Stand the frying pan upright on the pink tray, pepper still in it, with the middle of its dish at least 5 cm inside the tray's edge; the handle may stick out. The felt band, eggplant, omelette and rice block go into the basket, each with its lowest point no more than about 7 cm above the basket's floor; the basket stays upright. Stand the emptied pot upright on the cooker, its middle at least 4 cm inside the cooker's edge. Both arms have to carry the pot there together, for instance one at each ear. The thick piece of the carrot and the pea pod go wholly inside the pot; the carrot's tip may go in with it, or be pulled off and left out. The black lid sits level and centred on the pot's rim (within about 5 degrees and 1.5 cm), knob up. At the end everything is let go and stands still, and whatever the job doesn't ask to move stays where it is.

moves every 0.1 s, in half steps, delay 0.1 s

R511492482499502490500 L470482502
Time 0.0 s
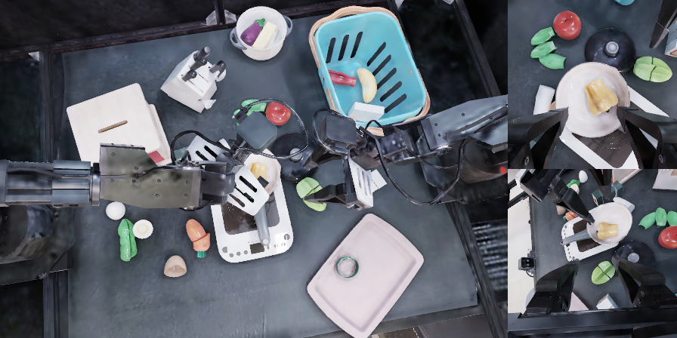C575 R523643280430570484507528596059 L497648285531589533425502566058

R513484481502506487500 L470482502
R517464461508506482500 L451462505
R530440434512510468500 L416438510500500497491
R545424409513516454500 L381416517500500497491
R558436393510520445500 L365408523500498497489
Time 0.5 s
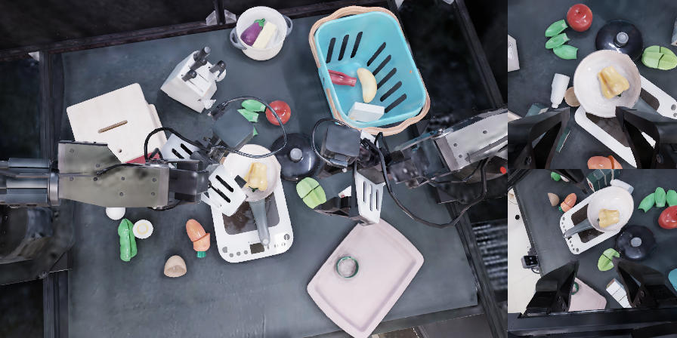C575 R528639273444583492522525594059 L485642284530590532425501566054

R562456392507524441500 L358412524500498497493
R552484408503520449500 L360416520501498499490
R542502423501516459500 L361420518500498500493
R538532429498516462500 L387438514500498500493
R542556423495518459500 L410454513
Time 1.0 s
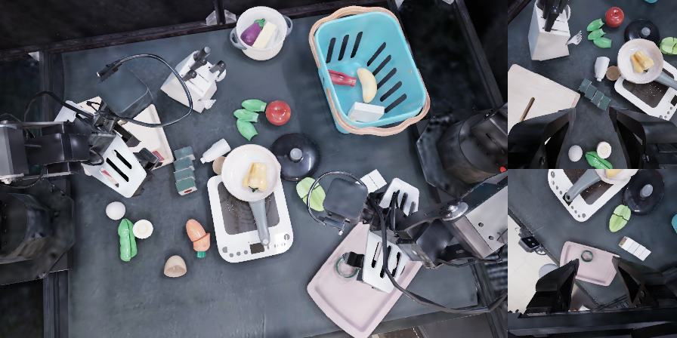C575 R540637254481598501544508589059 L456623288531589533425502566040

R535582434495514467500 L451478508
R527600446497510476500 L478492506
R515588466498506489500 L496502504
R510572481 L498504504
R505538490 L500504503
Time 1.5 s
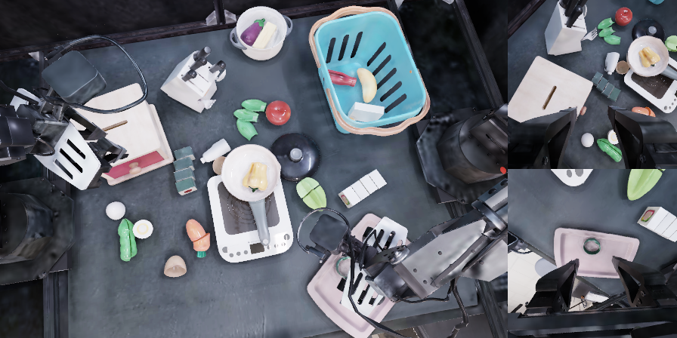C575 R545656243502600500553499585059 L447618289532589533425503566037

R505514493 L501504504
R503502495 L500504506
R503498495 L501504504
R503498497
hold
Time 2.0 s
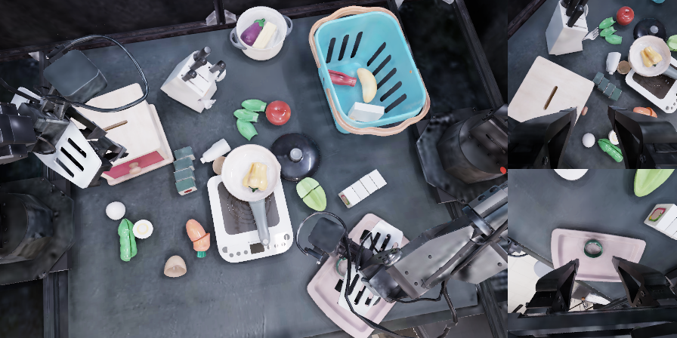C575 R546659243502600500553499585059 L447618290531589533425502566037

hold
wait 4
R502514496
R505530493
R505542493
R502544496
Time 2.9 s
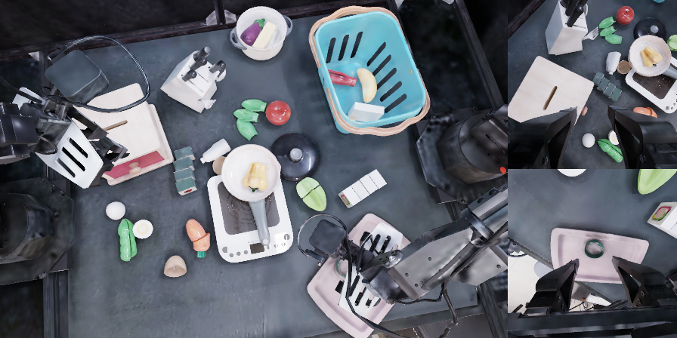C575 R546662242501600499553500585059 L447618290531589533425502566037

R500540500
R500536500
R501532501
R501530501
R501522501
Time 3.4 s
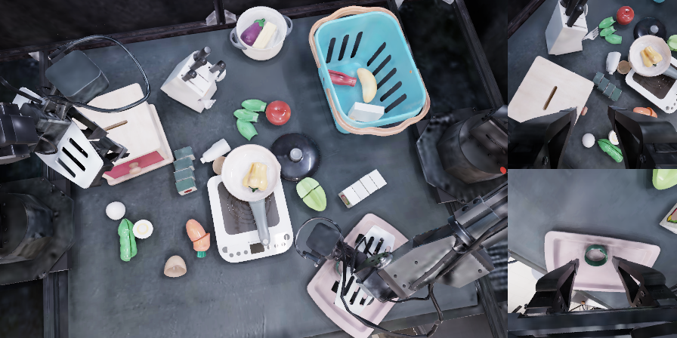C575 R546669241501600499553500585059 L447618290531589533425502566037

R501514501
R503508503
R503506503
R503506503500500497494
R501504501500500497494
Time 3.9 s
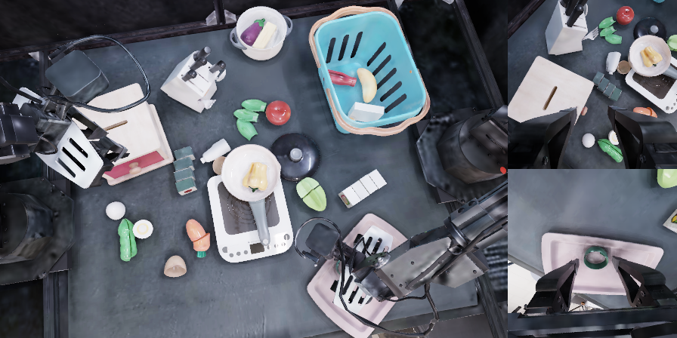C575 R546670241501600499553500585058 L447618290531589533425502566037

R499502501500500500488
R499500501500500500488
R499500501500500500488
R500500500500500500488
R500500500500500500488
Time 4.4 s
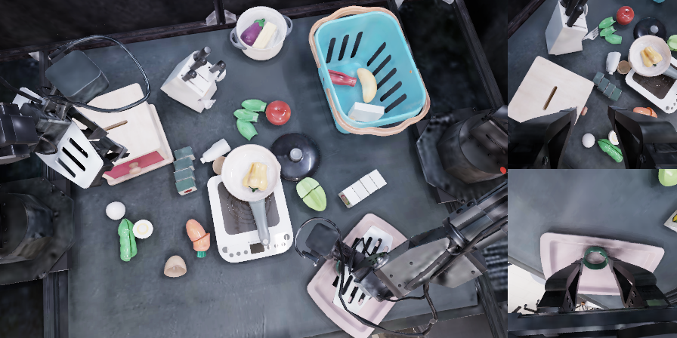C575 R546671241502600499553500585042 L447618290531589533425502566037

R500500500500500500488
R500500500500500500494
R500500500500500500494
R500500500500500500494
R500500500500500500504
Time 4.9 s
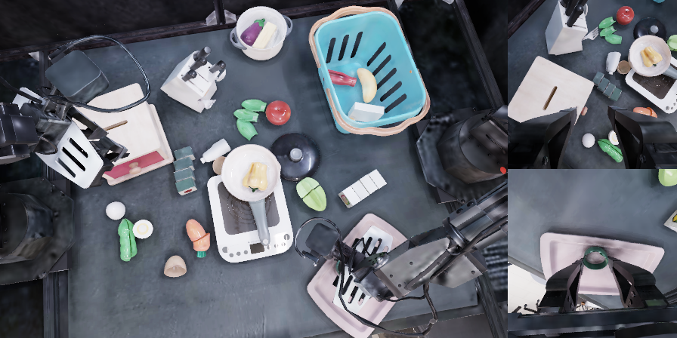C575 R546671241502600499553500585041 L447618290531589533425502566037

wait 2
R493458498497500503500
R486416493494500505500
R486376518494498508500
R490358543495498510500
R496374581497498508500
R501392601499498508500
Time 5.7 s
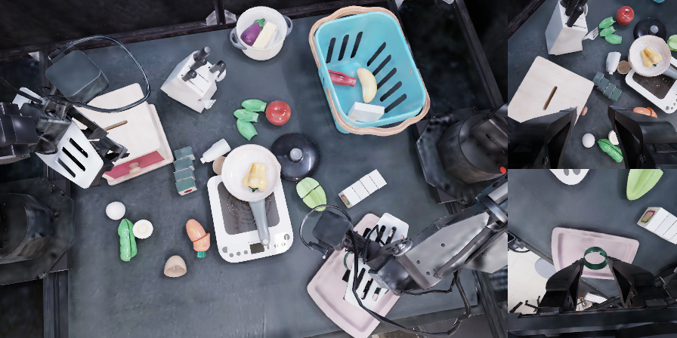C575 R546652246499600498551502586041 L447618290531589533425502566037

R505428605
R508450597501498504500
R511462597
R509462604501498504500
R508458624500498506500
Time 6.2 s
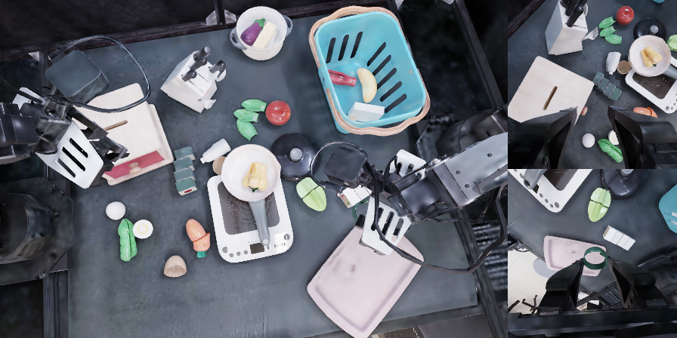C575 R547638268495600498549504587041 L447618290531589533425502566037

R507456635499498508500
R508466645497498508500
R508474645497498508500
R508488627498500507500
R506496604498502507500
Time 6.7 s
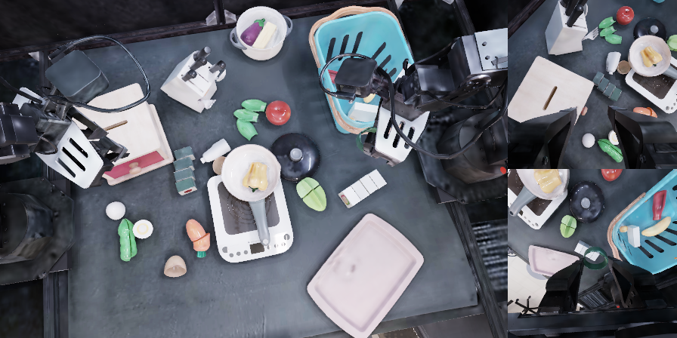C575 R549630299489599497544508589041 L447618290531589533425502566037

R505510597497498505500
R505518602497498505500
R503548612497500505500
R503574615495500507500
R503608594497500505500
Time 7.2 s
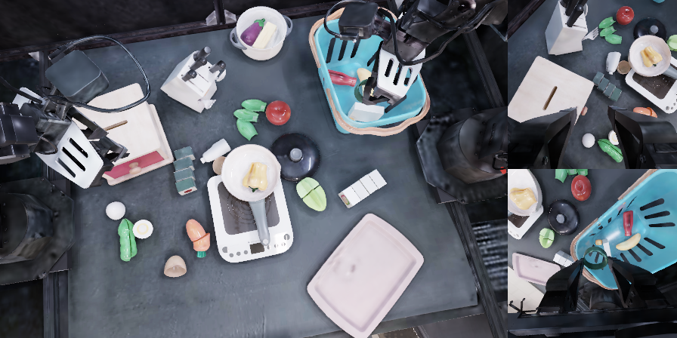C575 R550634322484599496540510591041 L447618290531589533425502566037

R501628571497502505500
R499630535
R499624517
R498598507
R499578501
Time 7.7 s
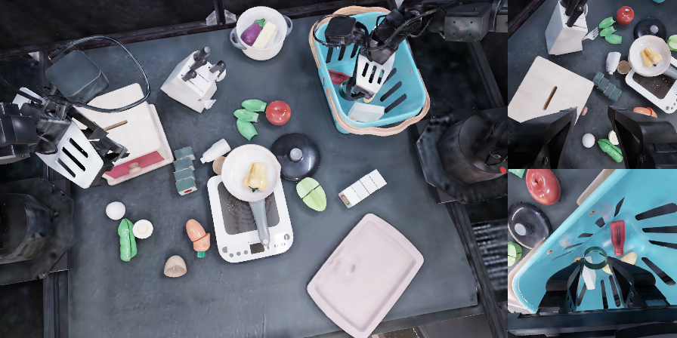C575 R551660334482598495539512591041 L447618290531589533425502566037

R500544500
R500520500
R501506499500502500514
R501504499500502500511
R501504499499502501507
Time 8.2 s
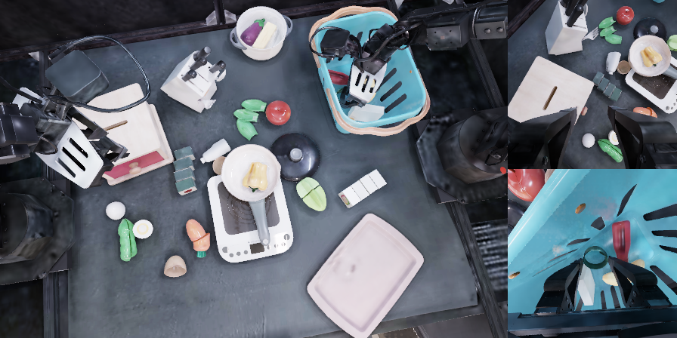C575 R551667334481598495540512591048 L447618290531589533425502566037

hold
hold
hold
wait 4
R494456505501500501500
R487414509504500504500
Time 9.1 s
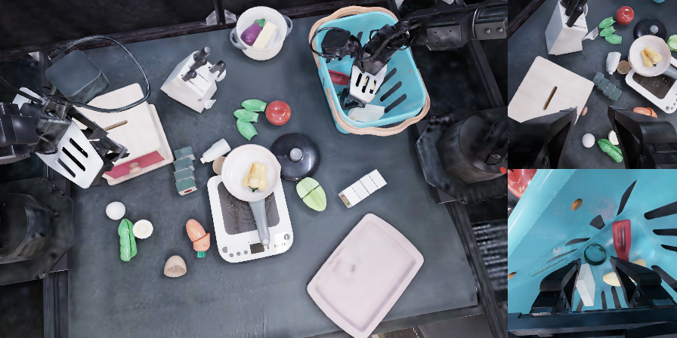C575 R551667334481598494541513590052 L447618290531589533425502566037

R481368514507494505500
R481346517505490503500
R470346529506474495500
R461354540508462491500
R445384556509446486494
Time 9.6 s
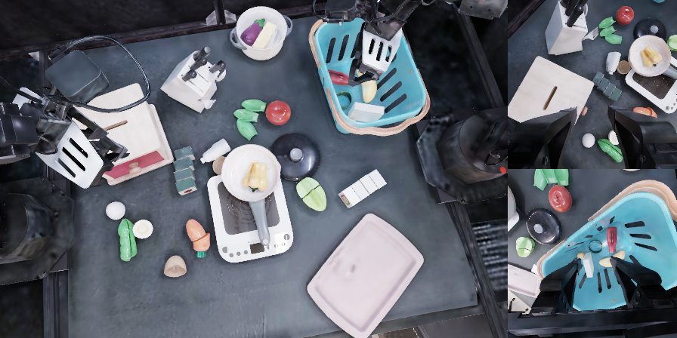C575 R547640337483598495531510595052 L447618290531589533425502566037

R436412564510438484494
R432442565510436484488
R432458562511438485488
R417478576515426487488
R402488589519412488493
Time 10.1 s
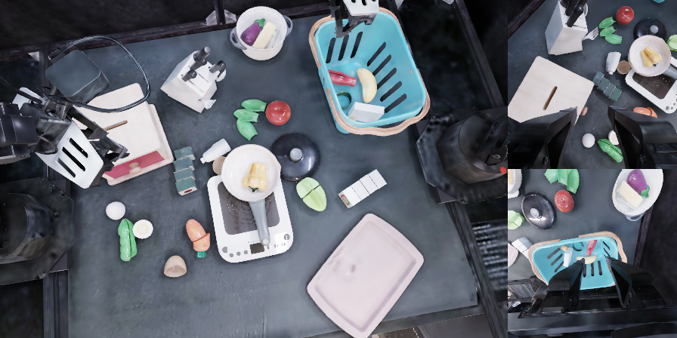C575 R535627351498600497484503599036 L447618290531589533425502566037

R409502581520420493500
R424508565519436497500
R425528563520438498500
R421546570521432500500
R425578563520438501500
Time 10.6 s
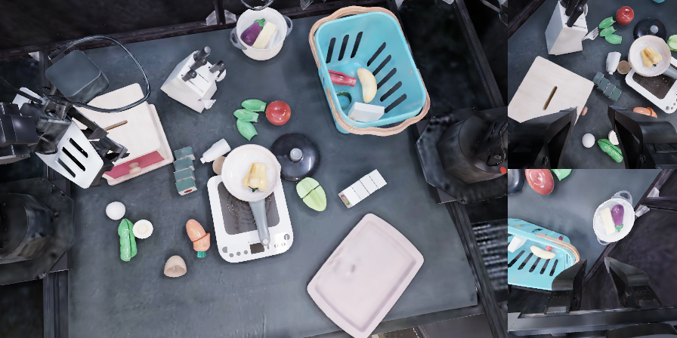C575 R518633367503599510432495573031 L447618290531589533425502566037

R434598553517448501500
R456588531513470502500
R471570512508486503500
R487532501505494503500
R492506497
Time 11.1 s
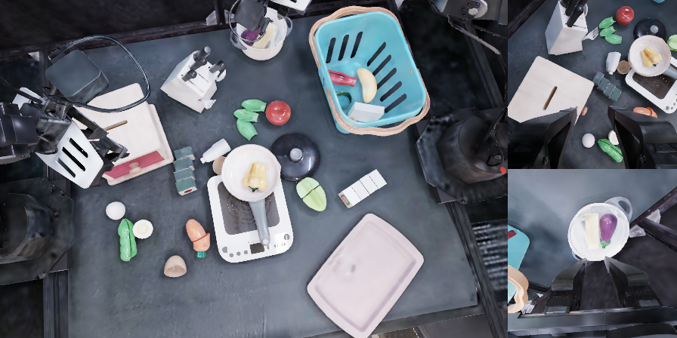C575 R510654376500598518414490551031 L447618290531589533425502566037

R492488494
R492486494
R492484494
R492484494
R493486495
R496486498
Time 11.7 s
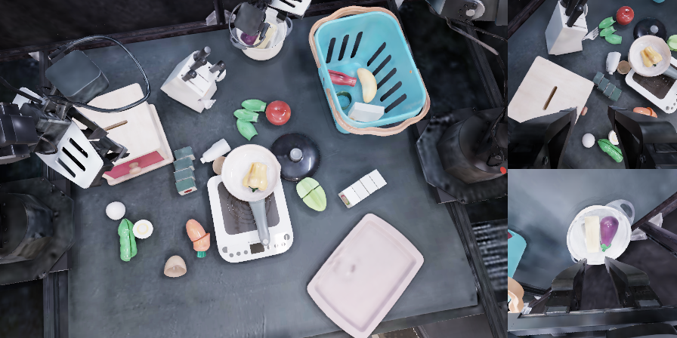C575 R509656375500598519414490550031 L447618290531589533425502566037

R497486500
R497486503
R499490501
R499492501
R499494501
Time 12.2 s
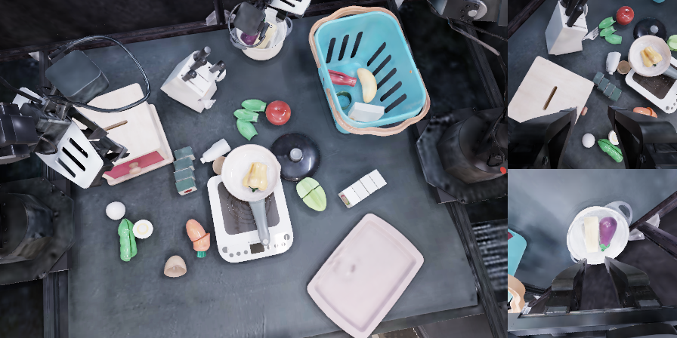C575 R509654375499598520414489549031 L447618290531589533425502566037

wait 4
R497512497499500499500
R495524491496498498500
R496536490
R501550492
R505554493
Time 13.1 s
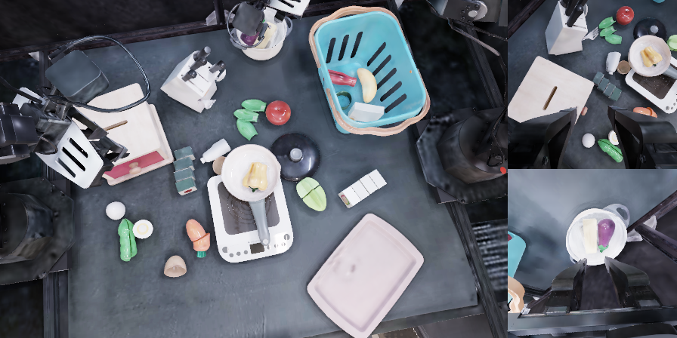C575 R508655375497598520414488549031 L447618290531589533425502566037

R507552493496500496500
R506548495496500496500
R507548493496500496500
R509546495496500496500
R507546493496500496500
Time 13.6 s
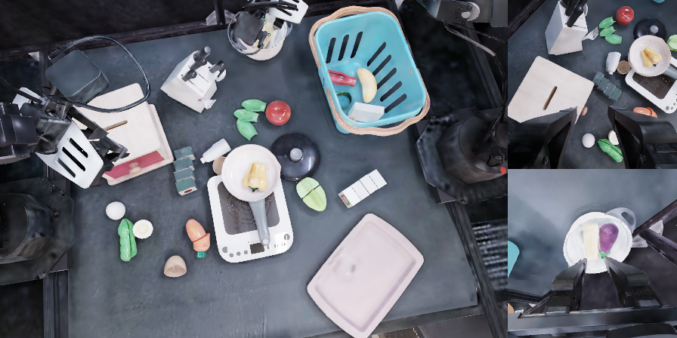C575 R507660375497598520413488548031 L447618290531589533425502566037

R507538493496502496500
R507532493498502494500
R510526494498502494500
R510526494498500494500
R509524495496500496500
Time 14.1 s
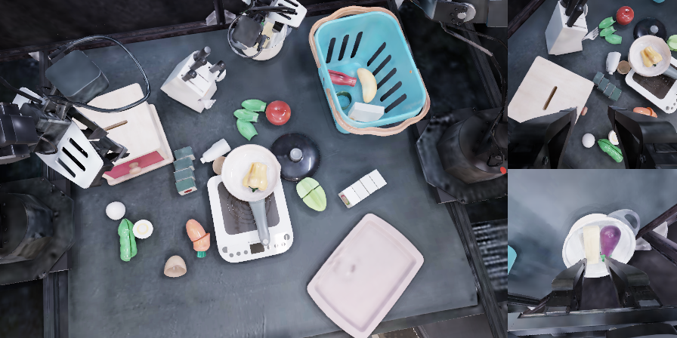C575 R507663375497598520413488548031 L447618290531589533425502566037

R509526495496500496500
R507520496496502496494
R504512499499500499494
R503504500499500499488
R501502499500500500488
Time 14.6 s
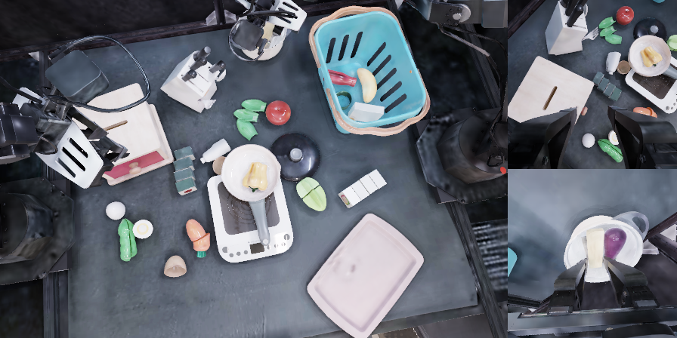C575 R508665374499598518413490548027 L447618290531589533425502566037

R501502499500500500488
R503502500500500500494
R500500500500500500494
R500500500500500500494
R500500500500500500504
